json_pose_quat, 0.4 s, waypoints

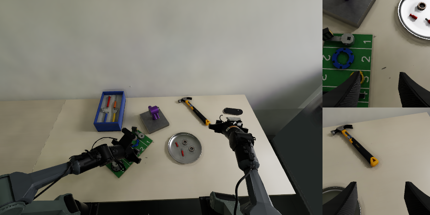R 304 -367 267, 75 -15 -64, -20 -98 -1, 56. L 236 61 183, 48 -37 -79, -63 -78 -2, 44. Camera -111 -55 895, 64 -2 -77, -4 -100 0
{"right": {"position": [0.304, -0.367, 0.267], "rotation": [0.039, 0.902, -0.093, 0.420], "gripper": 0.056}, "left": {"position": [0.236, 0.061, 0.183], "rotation": [0.097, 0.891, -0.321, 0.306], "gripper": 0.044}}

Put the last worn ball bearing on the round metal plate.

{"right": {"position": [0.303, -0.367, 0.267], "rotation": [0.039, 0.902, -0.092, 0.419]}, "left": {"position": [0.221, 0.147, 0.218], "rotation": [0.089, 0.901, -0.259, 0.335]}}
